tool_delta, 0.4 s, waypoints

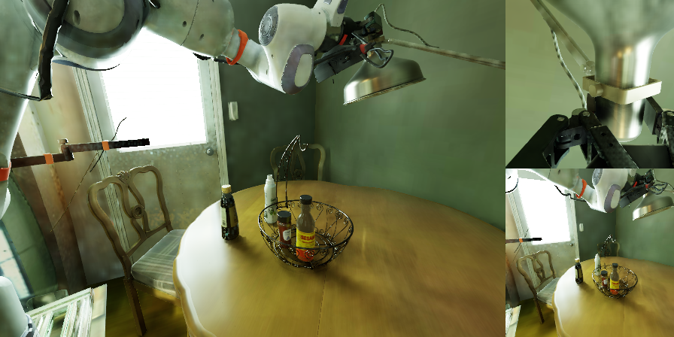R 339 -182 659, 88 -5 47, -45 23 86, 48. Camera 469, -1 27 96, 100 5 0

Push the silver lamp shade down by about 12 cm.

R521505491498504499460
